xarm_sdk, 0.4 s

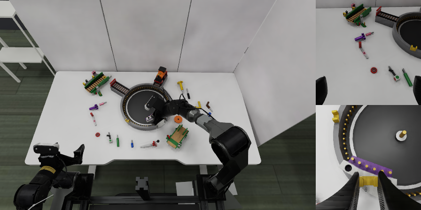R 315 -36 126, 25 46 -85, 87 -50 -1, 21. L 111 298 227, 83 -6 -56, -4 -100 4, 99. Camera -106 -36 939, 51 -2 -86, 1 -100 3
right.set_servo_cartesian([315.1, -35.8, 125.7, -179.4, -31.4, 59.8])
right.set_gripper_position(177)
left.set_servo_cartesian([110.6, 298.3, 226.8, 175.8, -55.7, 1.1])
left.set_gripper_position(850)

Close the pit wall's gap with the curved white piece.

right.set_servo_cartesian([312.7, -72.9, 114.7, -180.5, -31.8, 57.4])
right.set_gripper_position(0)
left.set_servo_cartesian([110.6, 298.3, 226.8, 175.7, -55.7, 1.1])
